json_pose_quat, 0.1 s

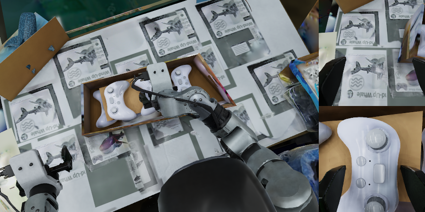R 339 -2 84, 51 12 -85, -4 -99 -17, 62. L 239 286 174, 78 5 -62, 5 -100 -2, 81. Camera 113 56 771, 26 -9 -96, -30 -95 0
{"right": {"position": [0.339, -0.002, 0.084], "rotation": [0.075, -0.961, 0.044, -0.263], "gripper": 0.062}, "left": {"position": [0.239, 0.286, 0.174], "rotation": [0.020, -0.901, -0.018, -0.434], "gripper": 0.081}}

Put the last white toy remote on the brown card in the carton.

{"right": {"position": [0.339, -0.002, 0.085], "rotation": [0.075, -0.961, 0.046, -0.264], "gripper": 0.064}, "left": {"gripper": 0.082}}
